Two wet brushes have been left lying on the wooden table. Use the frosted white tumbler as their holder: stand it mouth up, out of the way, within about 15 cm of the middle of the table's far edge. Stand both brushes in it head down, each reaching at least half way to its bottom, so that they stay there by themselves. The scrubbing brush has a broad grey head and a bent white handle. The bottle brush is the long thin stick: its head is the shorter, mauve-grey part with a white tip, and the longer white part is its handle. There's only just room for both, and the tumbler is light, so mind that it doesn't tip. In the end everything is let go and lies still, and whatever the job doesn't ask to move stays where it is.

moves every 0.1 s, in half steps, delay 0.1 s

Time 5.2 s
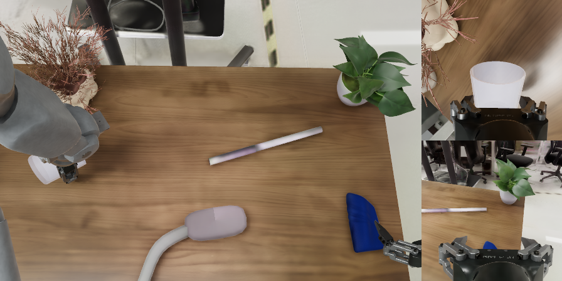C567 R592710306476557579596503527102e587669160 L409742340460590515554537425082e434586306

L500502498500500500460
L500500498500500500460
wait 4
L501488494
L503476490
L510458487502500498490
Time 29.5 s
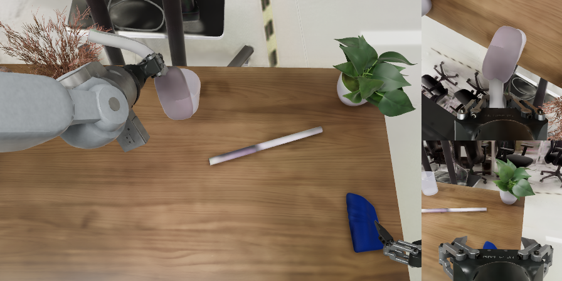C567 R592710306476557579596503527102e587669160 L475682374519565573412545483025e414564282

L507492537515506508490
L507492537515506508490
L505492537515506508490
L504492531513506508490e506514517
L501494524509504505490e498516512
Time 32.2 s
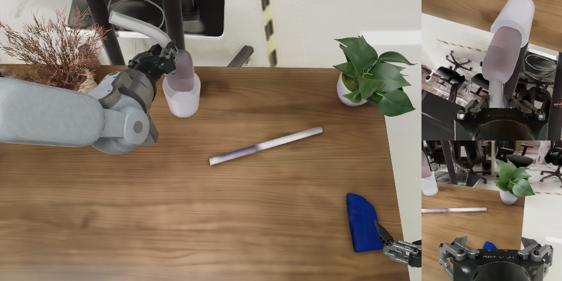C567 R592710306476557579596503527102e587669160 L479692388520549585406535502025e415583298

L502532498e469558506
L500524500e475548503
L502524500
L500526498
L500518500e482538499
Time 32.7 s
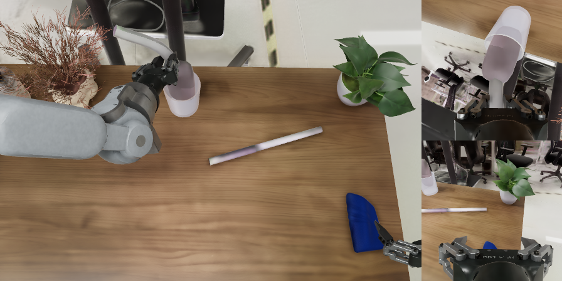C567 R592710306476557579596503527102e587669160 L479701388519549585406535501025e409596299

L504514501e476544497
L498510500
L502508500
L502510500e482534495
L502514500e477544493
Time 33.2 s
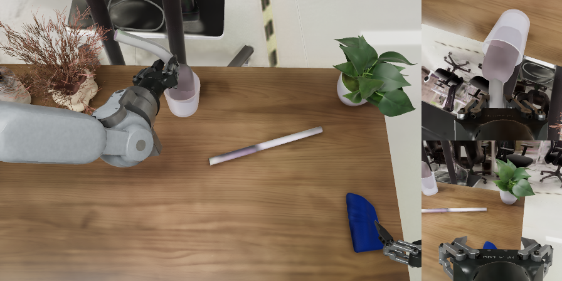C567 R592710306476557579596503527102e587669160 L479704388520549585406535502025e406603299

L498514500
L502506500
Le489520494
Le489520494
hold
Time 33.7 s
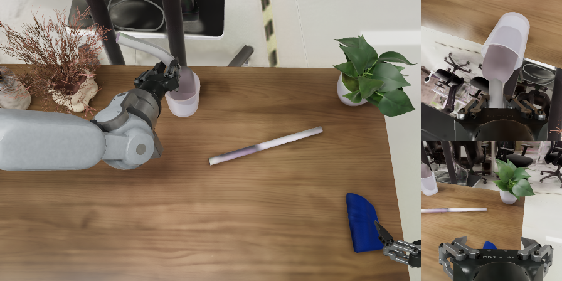C567 R592710306476557579596503527102e587669160 L479706388520549585406535502025e402609298

hold
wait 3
L500498500500498500528
L500498500500498500528
L502500500500500500523
L500502498500500500507
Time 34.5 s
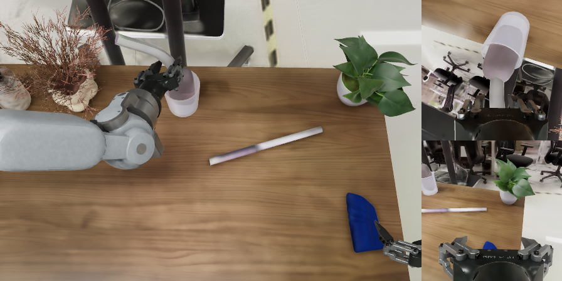C567 R592710306476557579596503527102e587669160 L479706388519549585406535501048e402610297

hold
hold
hold
R495504507498494498460 L498498486
R488506514499488496460 L494494471
R480510525497480492460 L487490450e460514468
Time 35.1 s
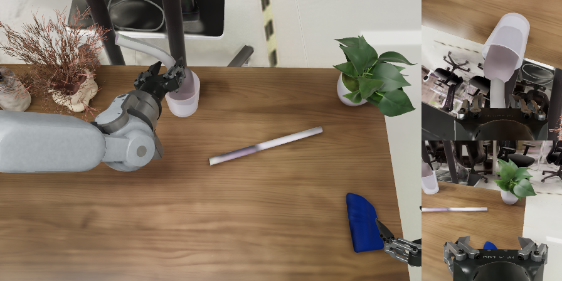C567 R591710307475558578596502529083e591668161 L479705386519549585406535501051e401610296

R473516532494474489472e607488546 L483488435e448520456
R478512529495478491484e601482543 L490494442
R478514525495476491493 L490494442
R476516529495474491500 L477494438e453518451
R480514529495476491500 L473500437e447530444
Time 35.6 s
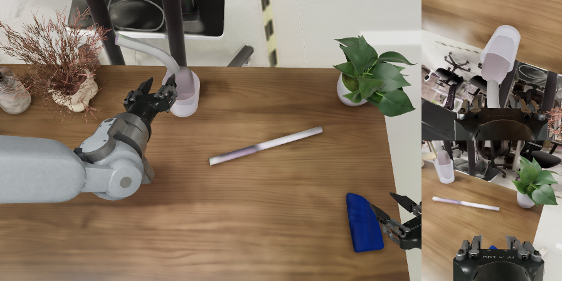C567 R586713313466563570589497546046e609667170 L476703374519548586406535501051e393611290

R480514527495478491500e580478564 L472504439
R480514529495478489500e583468571 L468504441
R478516529495476489500 L459510437
R478514529495476489500 L459508437e453520422
R480514529495476491500 L460508438e454524415
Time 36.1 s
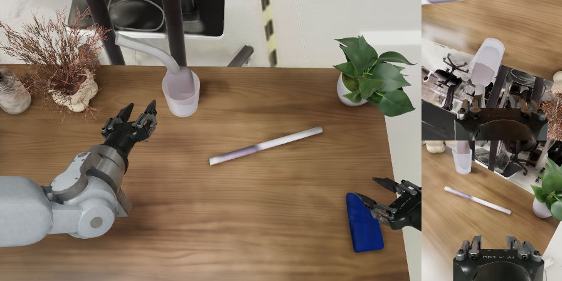C567 R579716321457569558575492566046e630662189 L466703358519548585406534501051e380615274

R480514529495476491500e566456590 L459510437
R489508521497486493500e548456561 L477506460
R486512524495480489500 L481508467
R471520534494468487500 L477504464
R473518547494464485500 L480508471
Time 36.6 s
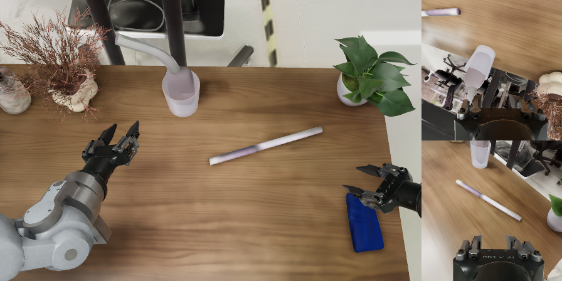C567 R573720327451575545559490580046e642655210 L458705346519548585406535501051e373618258

R475518549494464485500e507510620 L495502489
R470516552494466485500e487536615
R468514556496466485500
R462514555496466487500
R464514553494466489500
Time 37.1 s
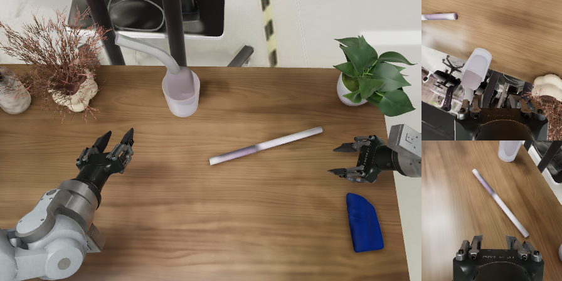C567 R565725338451584524528489595046e641659240 L456706344519549585406535501051e371619254

R464514551494466489500
R466516554494466487500
R464516551494464487500
R467514548494468487500e455480603
R481510532497482492500e478470570
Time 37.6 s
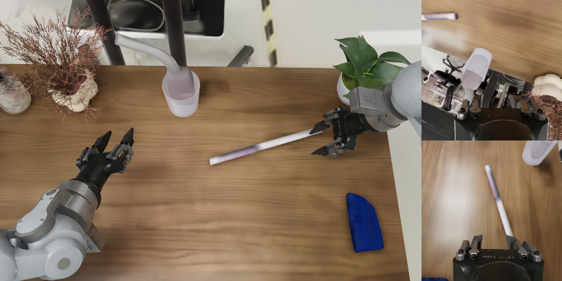C567 R557729348456590505497493600046e630665265 L456705344519549585406535501051e371619254

R490508525497484492500
R491512523497484492500
R480508523497484493500
R487506518497488495500e483466546
R491506517499490496500e490458539
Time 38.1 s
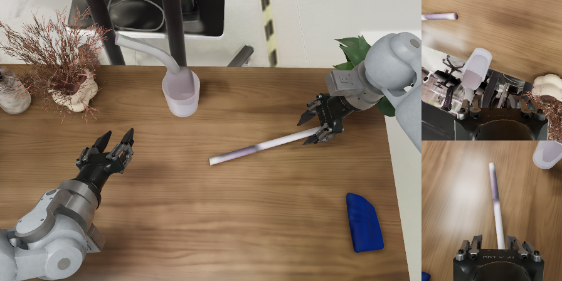C567 R551732355462593494479498598046e622660280 L456705344519549585406535501051e371619253

R502506514499492494500
R496504512499492496500
R492504511498492498500
R494504511498492498500e488468529
R497504510499494496500e494462527
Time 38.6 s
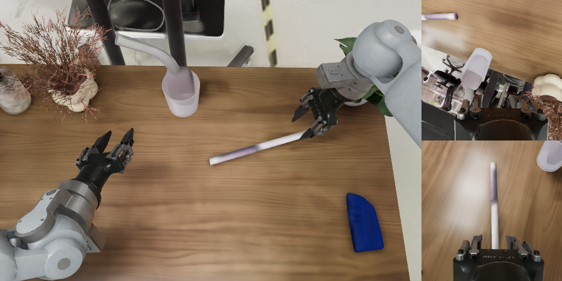C567 R549733357466593490471500596046e619655287 L456705344519549585406535501051e371619253

R505502509
hold
hold
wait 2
R496508499
R492518499
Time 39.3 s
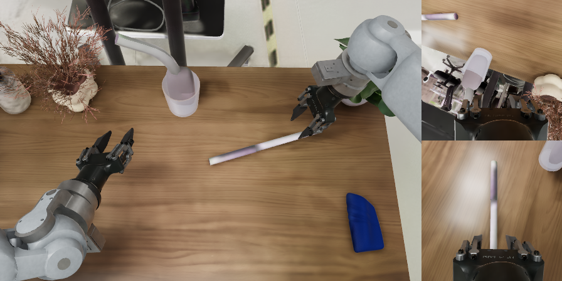C567 R550733359468594490470500595046e618651290 L456705344519549585406535501051e371619253

R487534494
R487544492e493498507
R487542492e493494509
R496526497
R494518499
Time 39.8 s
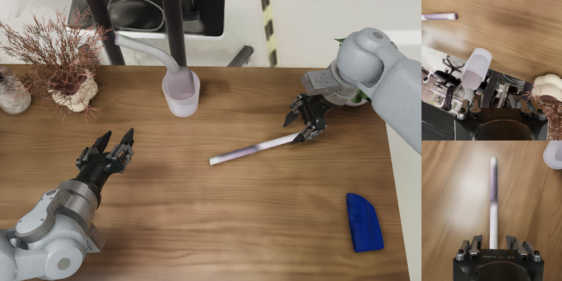C567 R546741358468594489470500595046e616651292 L456705344519549585406535501051e371619253

R494518497
R495520495
R497518495e499492506
R497516495e499488506
R500514498
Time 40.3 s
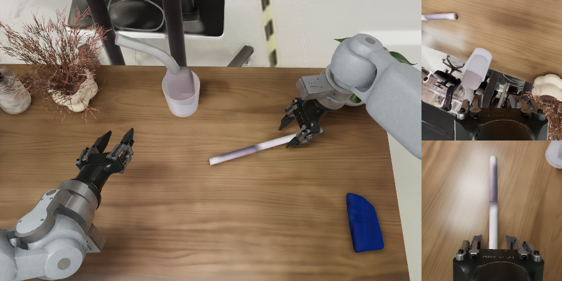C567 R544745357467594489470500595046e615652293 L456705344519549585406535501051e371619253

R500506500
R498506500
R498510498
R498508498500500502460
R501506496500500502460
